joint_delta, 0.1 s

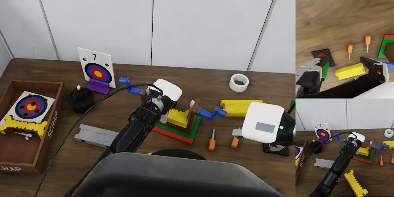R joints -94 -80 118 -30 -32 -4 -8, 357 -247 176, 22 -8 -97, 36 93 0, 62, tips -5 98 187, -5 179 181, -14 122 115, -33 124 111, -52 128 109. L joints -31 -6 -22 10 81 9 -50, 521 -33 58, 6 -12 -99, 87 -47 11, 45, tips 10 110 183, 8 173 178, 17 123 114, 36 124 110, 55 128 108. Camera -3 21 815, 61 2 -79, 4 -100 0

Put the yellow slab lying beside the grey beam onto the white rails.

R500500500500500500500506t500500500i500499500m500500500r500500500 L504499498514498496513479i500500500m500500500
